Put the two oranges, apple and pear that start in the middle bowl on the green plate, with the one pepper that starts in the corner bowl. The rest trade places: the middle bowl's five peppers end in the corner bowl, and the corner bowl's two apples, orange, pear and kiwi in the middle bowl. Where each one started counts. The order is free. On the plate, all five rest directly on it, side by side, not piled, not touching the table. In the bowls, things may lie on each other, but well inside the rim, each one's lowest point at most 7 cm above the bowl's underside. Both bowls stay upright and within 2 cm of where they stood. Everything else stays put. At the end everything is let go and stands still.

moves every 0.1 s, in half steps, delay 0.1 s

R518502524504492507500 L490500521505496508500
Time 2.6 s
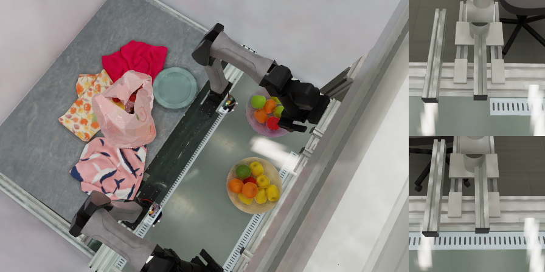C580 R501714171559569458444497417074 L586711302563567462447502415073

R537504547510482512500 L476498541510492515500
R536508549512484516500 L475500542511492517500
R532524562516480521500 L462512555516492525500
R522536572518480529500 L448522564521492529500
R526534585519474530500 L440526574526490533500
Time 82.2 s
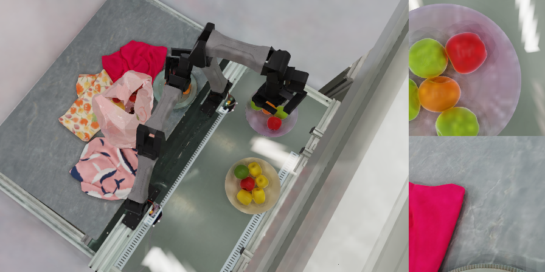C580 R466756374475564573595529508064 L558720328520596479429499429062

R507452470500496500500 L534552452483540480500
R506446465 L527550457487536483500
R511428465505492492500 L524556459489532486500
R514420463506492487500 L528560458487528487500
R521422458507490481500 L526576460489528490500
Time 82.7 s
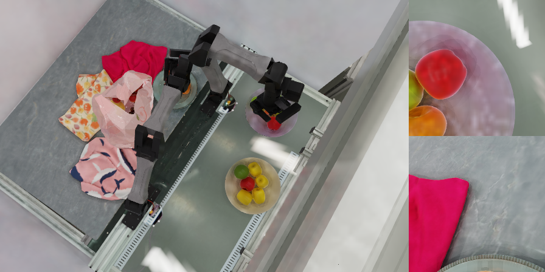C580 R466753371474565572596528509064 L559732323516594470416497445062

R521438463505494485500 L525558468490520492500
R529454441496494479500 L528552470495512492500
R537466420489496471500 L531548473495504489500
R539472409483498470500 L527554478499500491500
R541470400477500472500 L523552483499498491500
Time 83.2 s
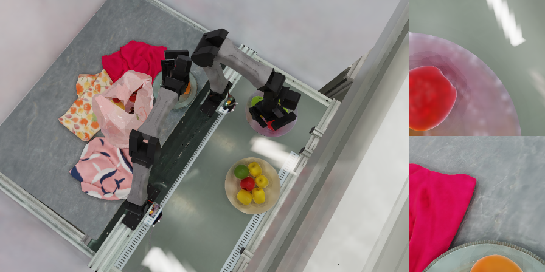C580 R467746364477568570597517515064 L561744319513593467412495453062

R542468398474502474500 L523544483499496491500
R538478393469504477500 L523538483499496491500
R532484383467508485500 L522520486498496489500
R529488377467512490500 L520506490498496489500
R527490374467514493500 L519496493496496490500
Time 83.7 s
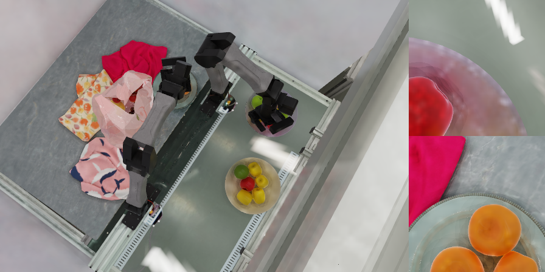C580 R471743349487579560599506513064 L561751317512593466411495455062

R525484401475512494500 L516494495496496490500
R524476407479516497500 L516494495496496490500
R520470402482522497500 L516494495496496490500
R521468387480530498500 L516494495496496490500
R518468408483526499500 L515494493496496490500
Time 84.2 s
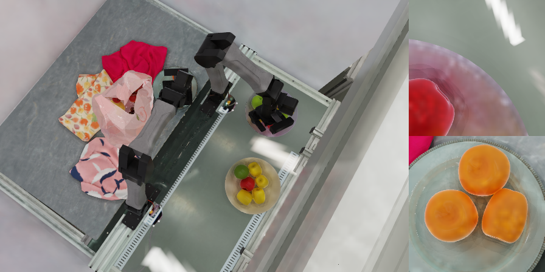C580 R474742330493587548600506503064 L562751317512593466411495455062

R531458433497534495500 L515494493496496490500
R539458449508542490500 L513496494497496492500
R541460448513552494500 L511496495497496492500
R547454458517560494500 L510496496498496494500
R550450466522562498500 L510496496498496494500
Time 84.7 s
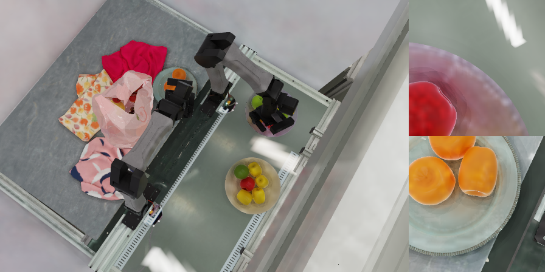C580 R476738319504588547599504484064 L562751317513593466411496455062

R545452467522562500500 L510496496498496494500
R536458444515562505500 L508496497498496494500
R527462426508562509500 L508496497498496494500
R519470441505548508500 L510496496498496494500
R520466435504546510500 L508496497498496494500
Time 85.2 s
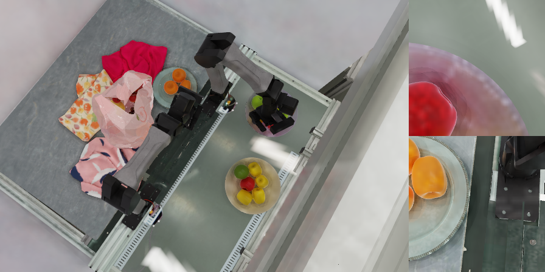C580 R481733310520585549588507452064 L562751317513593465411496455062

R519466422500546512500 L510496496498496494500
R513474423498540511500 L510496496498496494500
R513474412494542513500 L510496496498496494500
R510474404492544514500 L508496497498496494500
R505484411490538514500 L508496497498496494500
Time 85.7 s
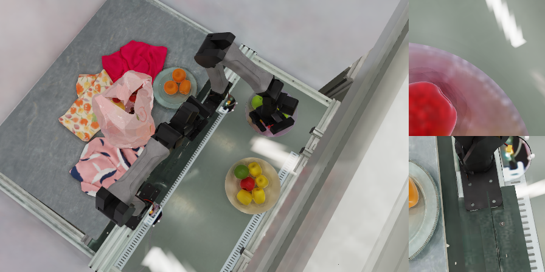C580 R485726300528584547574512434064 L562751317514593465411496455062

R508488400486542516500 L508496497498496494500
R507492396486546516500 L506496498500496496500
R504496412488538515500 L506498498
R508498408487542513500 L506498498
R511500405487546513500 L506498498
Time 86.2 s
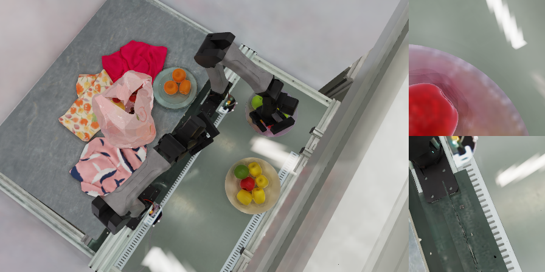C580 R488724286532587536555513418064 L563751317514593465411496454062

R506502420488538510500 L507498500
R516502417486542509500 L506498498
R518502417488546508500 L504498500
R544502427492552503500 L504498500
R566502439496554498500 L504498500
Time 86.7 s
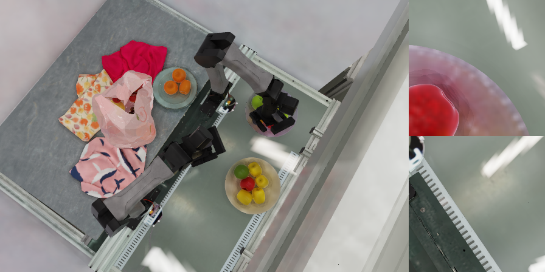C580 R493724275536590523534511406064 L563750316515593465411497454062

R556502462500544496500 L504498500
R565502468501544494500 L506498501
R578500470505548490500 L504498500
R598498471509554485500
R610492475513556480500
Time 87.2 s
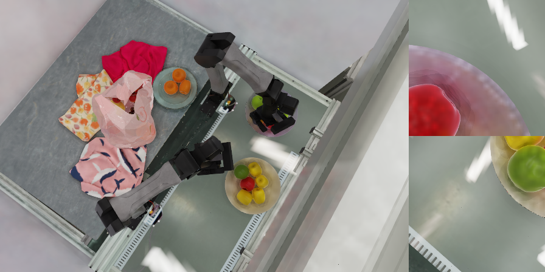C580 R502726267543590511507509401064 L563750316515592465412497453062

R585488489513542483500
R575492488510542494500
R568498483508544505500
R570500477505550511500
R553508468499550517500
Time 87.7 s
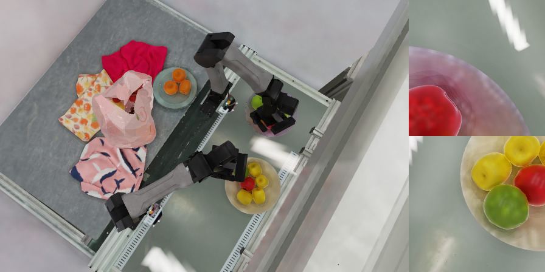C580 R517726265549587504482515403064 L563750316516592465412498453062

R530508469496540519500
R516508469495534518500
R509506466494528516500
R507508462492526514500
R508508464493524511500
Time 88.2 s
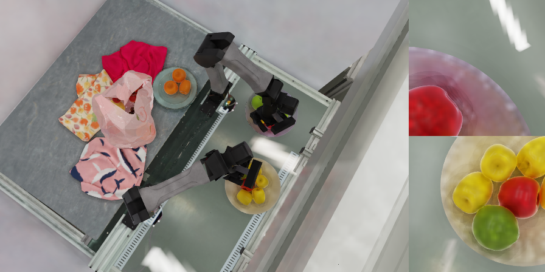C580 R524726264544590495462514408064 L564750316517592465412498453062

R506508468493520511500
R502502477495514508500
R499496487498508504500
R495494489499504503500
R495494489
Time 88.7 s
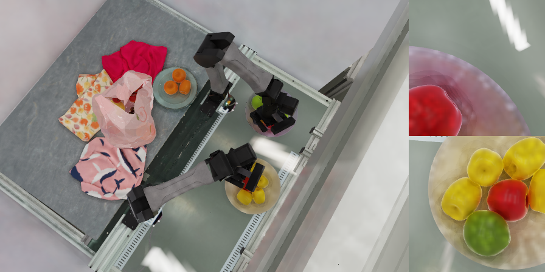C580 R526727262542590491456512411064 L563750316517592465412498453062

R495494489
R495494489
R495494489
R496494490
R499494491
R501494494
R502496496
R502496496
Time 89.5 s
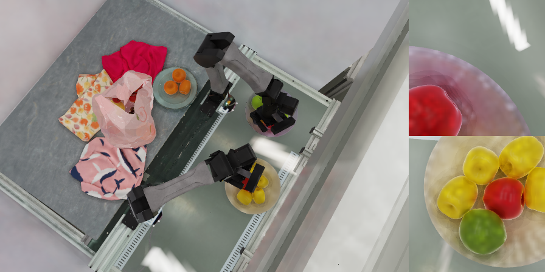C580 R525726261540591491456510411064 L563750316517592465412498453062

R502496496
R502494496
R502494496
R502496496
R502494496
R503496498
R503494498
R503494498
R517522494503502501510 L498498501500500500514
R531548490501500502510 L499498503500500500513
R542566488502500503505 L499498503500500500510
R548590491 L498478504499502498500
R549606495502494506500 L495460508
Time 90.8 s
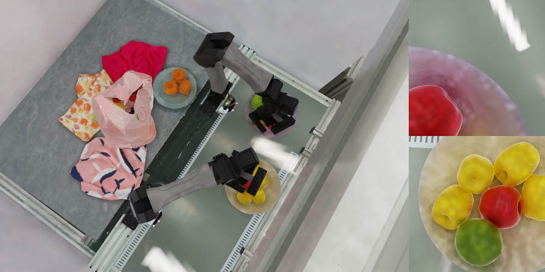C580 R528729258540591489453510412074 L564750316517592465412498453075

R542594499502492503500 L496452509496504498500
R542588502504492500500 L494436516
R543584504505492497500 L492422517
R541576505505494497500 L486410523498502501500
R537572505503494498500 L480402529498502501500
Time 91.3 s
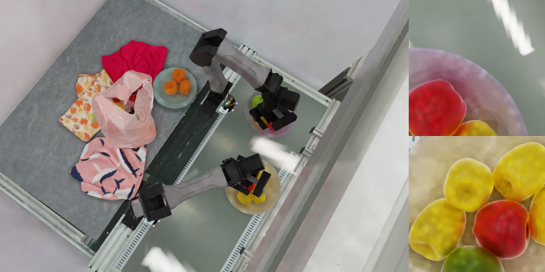C580 R535745256538592488453508412073 L564740318521591464412502453075

R528560506504494500500 L474416531
R520552506504494500500 L468436551500496507500
R518552505504494500500 L463452569501488509500
R517552504503494501500 L462462574502486511500
R510536505 L453472572500484512500
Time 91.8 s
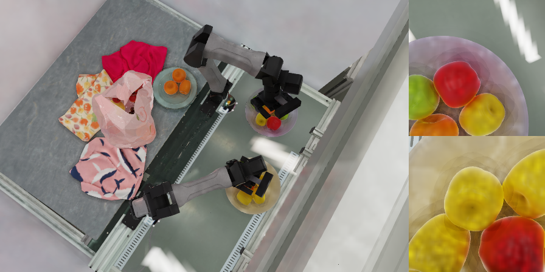C580 R539751256540591489453510412073 L562728329526591466417503445075

R506520506503496501500 L451480564499486513500
R504506507 L449490558500488514500
R504502507503498498500 L453494542500494514500
R504502507 L455496531499496513500
R504504507 L458496524498496511500
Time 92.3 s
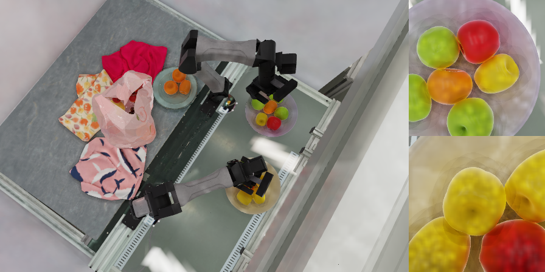C580 R539752256540591488453509412073 L557726340527592471424502435075

R503504508 L462496522496494509500
R503504508 L463498516495496510500
R504504507 L465500513495498510500
R503504508 L469500508495500510500
R503504508 L479500501496502509500
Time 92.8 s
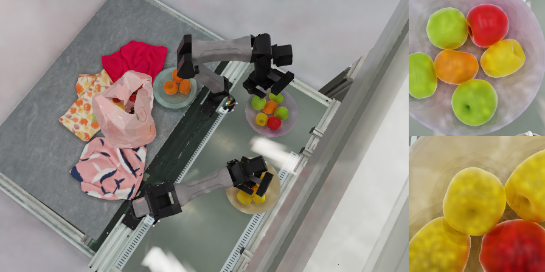C580 R539752256540591488453509412073 L553725345529592473429502430075

R503504508 L490500499498502508500
R503504508 L497498499497502507500
R503504508 L497498499497502507500
R504504507 L497498499497502507500
R503504505 L497498499499502506500
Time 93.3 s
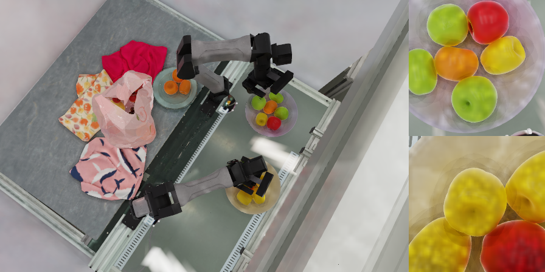C580 R540752256540591489454510412073 L553725345528592473429501430075

R499504503 L497498499499502506500
R498504501 L497498499499502506500
R498504501
R498504501
R498504501
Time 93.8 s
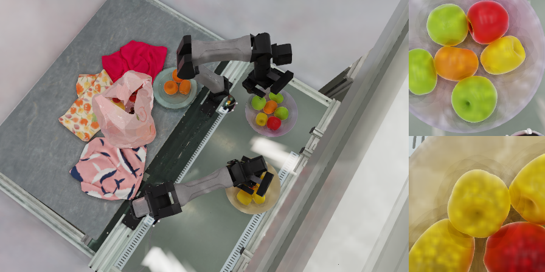C580 R540752256541591490454511412073 L553725345528592473429501430075

R498504501 L497496499
R498504501 L496494498
R498504501 L497492499
R497504499 L499492498
R497504499 L499492498
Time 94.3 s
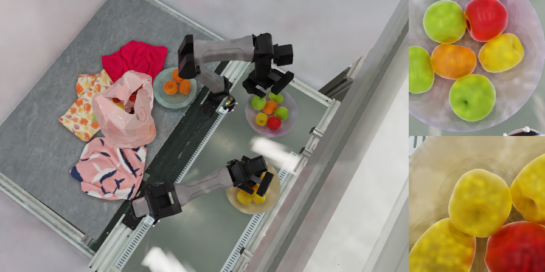C580 R540752257541591490454511412073 L553726345526593473429499430075

L499492498
L499492498
L499492498
L515516490498500501500
L530540481
L537552479497498502500
L543572478500496500500
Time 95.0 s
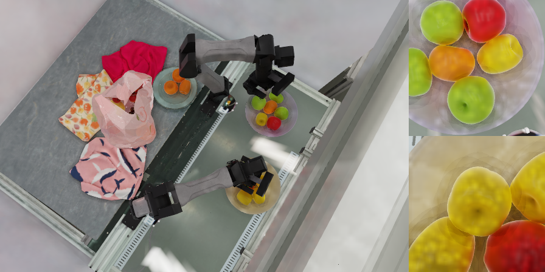C580 R540753256541591490454511412073 L553728344523593472428497431075

L545580478501494497500
L545576478503494493500
L545576481504492491500
L543572482502490489500
L536558486502490489500
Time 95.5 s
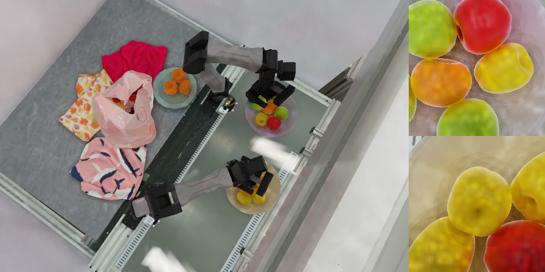C580 R540753256541591490454511412073 L557741339520594471427495432075

L533552489502492492500
L531546490502492492500
L525544491502494492500
L519542493503494493500
L517536494503494493500
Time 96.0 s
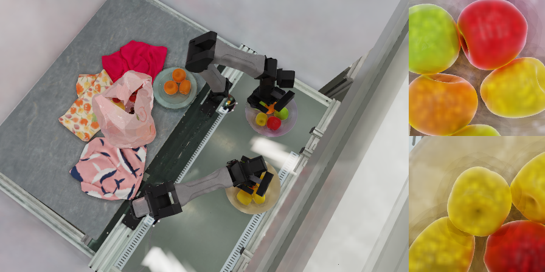C580 R540753256541591490454511412073 L560749337522593472428496431075

L516534495501494494500
L514534496502494496500
L511528498502494496500
L511512498501496494500
L509500499500498493500
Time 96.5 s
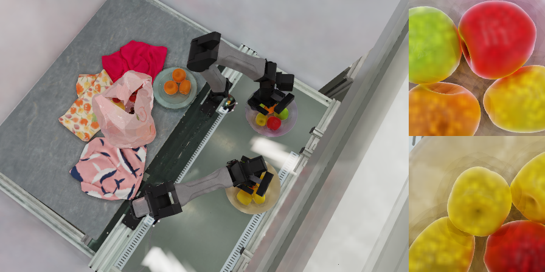C580 R540753256541591490454511412073 L562753336523593472428497431075

L506498498498498494500
L506498498498498494500
L507498500498498494500
L506500498498496494500
L506500498498498494500
L506500498498498494500
L506500498498498494500
L506500498498498494500
L506500498498498494500
L506500498498496494500
L506500498498496494500
L506500498498498494500
L506500498498498494500
R500500500500500500494 L506500498498498494494
R500500500500500500494 L506500498498498494494
R500498500500500500488 L507498500498498494488
R498496501500500500488 L506496498500498496488
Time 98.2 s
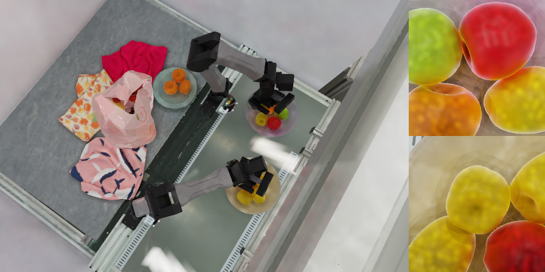C580 R540753256541591490454511412064 L562753336524593472428497431065

R492468503499500498488 L502472503498498494488
R486438504499502498488 L497446507497500492488
R475408506501502497488 L490416514497500492494
R469378510501500494494 L483396518498502497494
R456350516505494492494 L485398498498514504494
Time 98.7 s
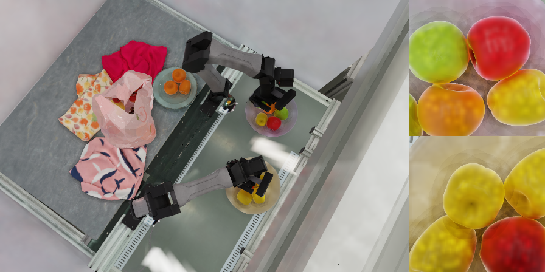C580 R538749256539591490454510412059 L563744337530591471429501430060

R441338526506486494494 L483408477500528512504
R418374531504474502504 L491436456502538515500
R400414533499466510500 L497460443502542515500
R397454528496464517500 L498480444503538512500
R396472526495460518500 L504482438503538508500
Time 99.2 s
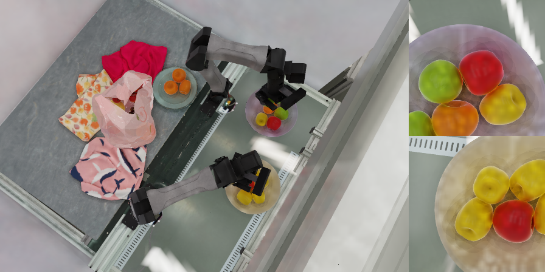C580 R530725259545589497464515408059 L566728331526591467418503443060

R395478524496456517500 L513478430500542504500
R406480520497460514500 L514480437502536503500
R410476519499460510500 L514480432501534502500
R415476519500460507500 L510482427502536503500
R416480518498460508500 L511480424501536502500
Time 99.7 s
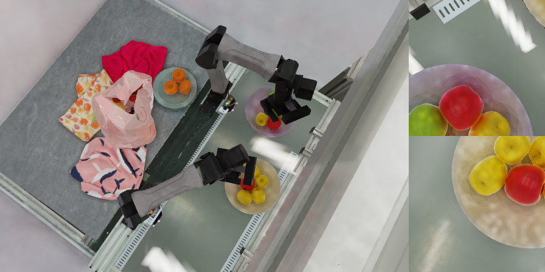C580 R516721263540592505484512402059 L570724318518591462407503464060

R416482518498458508500 L512480421501536502500
R420486515498460508500 L506482420501534502500
R418488512498460508500 L505482414502534503500
R433490507500468507500 L499490439502526503500
R437490509500468507500 L495492439503524505500
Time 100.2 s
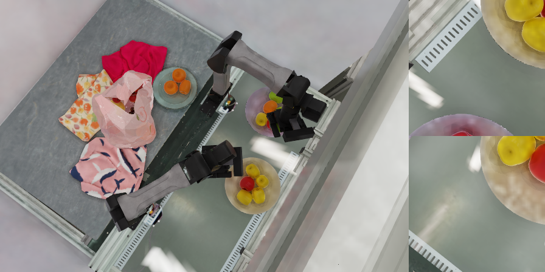C580 R505719266535593514506512401059 L574719301512590458401506485060

R438490511500466507500 L491492437505526504500
R432492512500462507500 L492486417504532502500
R440492510500470507500 L494494435504526502500
R443492510499470506500 L487498439505524504500
R445490514500468504500 L482500438505524504500
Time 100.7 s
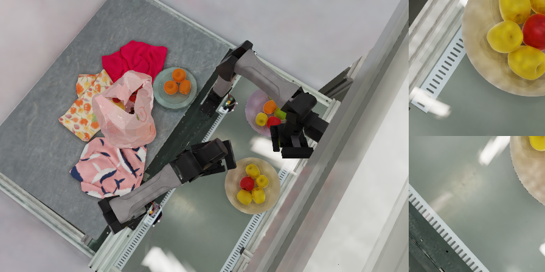C580 R497718267531593521523514404059 L574716286506590456400508502060

R440492517500462504500 L477498420505528504500
R448494512500468504500 L481502436505524504500
R453488516500468504500 L480506439508524502500
R455484522502464503500 L478508438509524499500
R453480527504462502500 L474508429510526496500
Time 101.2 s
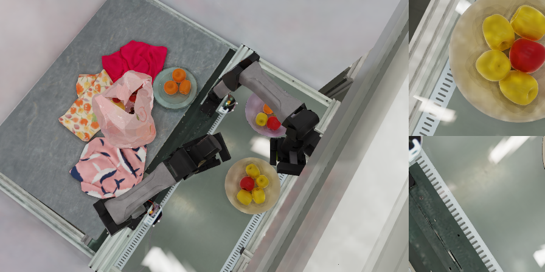C580 R492717270526593527540515409059 L572714272501590456402509516060

R455486538502456503500 L466512424510528496500
R458494546502452506500 L465516430511526498500
R468494539502460506500 L476516454511518498500
R472500549502456506500 L487510480507510500500
R472502556502452506500 L497504502503502501500
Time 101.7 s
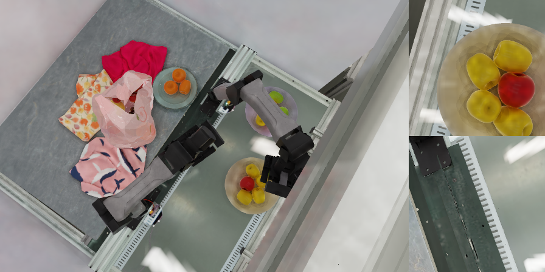C580 R487717277518592534560517422059 L565714256495589455406511532060

R469500574503446505500 L502502506
R468498584507442503500 L500504504
R471504589507442503500 L500504504
R475508592507444503500 L500504504
R480508569505458504500 L500504504
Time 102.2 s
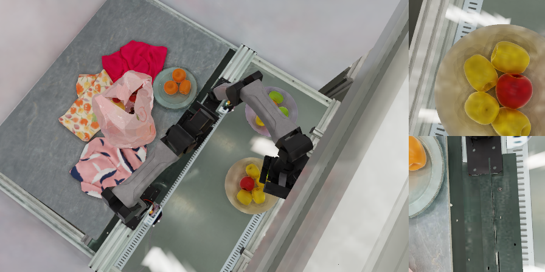C580 R484718293505590543583520448059 L565714256495589455406511533060

R479514568503460505500 L500504504
R478516571505458504500 L500504504
R480514572505462504500 L500504504
R473524577505458504500 L500504504
R467528578505456504500 L500504504
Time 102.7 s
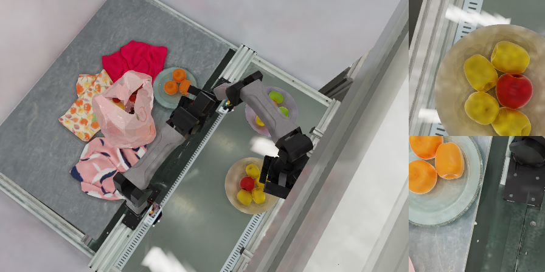C580 R484720306495589546592522467059 L565714256495589455406511533060

R469526567505462504500 L500504504
R468530570507462503500 L499502503
R468532573510460501500
R474530575513462499500
R468538580512462500500
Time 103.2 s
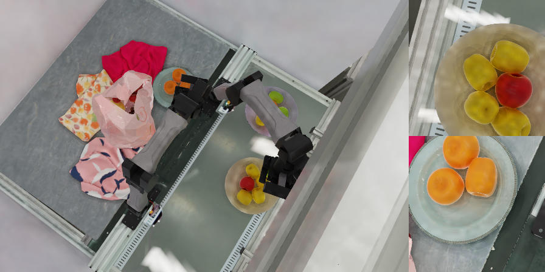C580 R481726319484586548597524489059 L565714256495590456406511533060

R466544585512464500500
R465550591513464499500
R470540569511472498500
R472550556506480501500
R473560550502488503500
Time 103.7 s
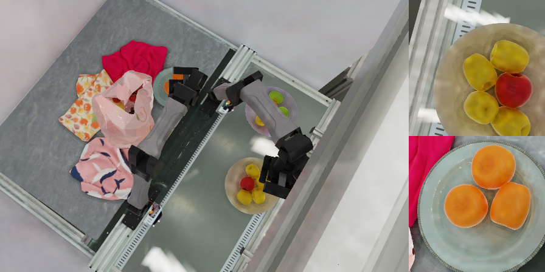C580 R475735331474584547597524509059 L565714256495590456406511533060

R473576555500490504500
R473570548500492504500
R475574539497494502500
R480570532
R483570530497500499500
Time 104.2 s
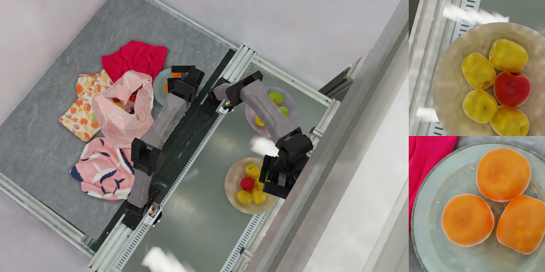C580 R473745338472584547596525514059 L565714257494590456406510533060

R485562521
R484560520494502502500
R487554520
R486554519
R484554515493502500500
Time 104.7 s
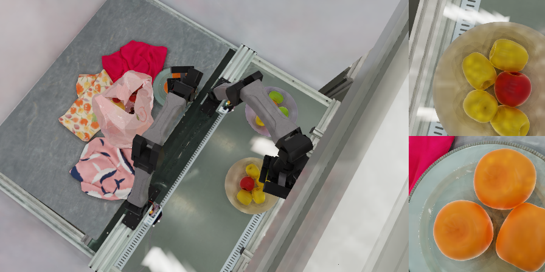C580 R472750340471583547596525515059 L565714257495590456406511533060

R483550511493502500500
R486536509493502500500
R490524506494500499500
R493516504
R493512504497500499500
